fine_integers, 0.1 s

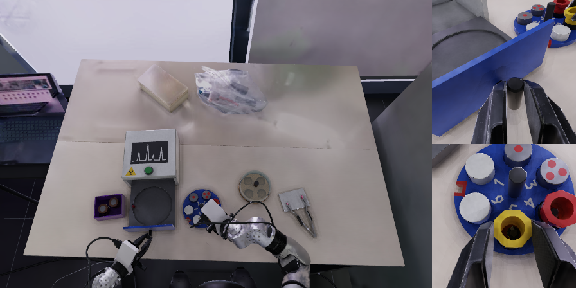R 273 33 37, 45 48 -75, 73 -68 0, 30. L 199 223 56, 78 -50 -37, -54 -84 -1, 14. Camera 78 15 985, 43 0 -90, 2 -100 0
27334,3297,3729,-24774,-10788,-9266,3030,19854,22342,5611,22786,-6739,15401,1390

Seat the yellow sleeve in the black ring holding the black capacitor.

27221,3139,3621,-23877,-10444,-10657,0,19647,22253,5516,22739,-6731,15214,0
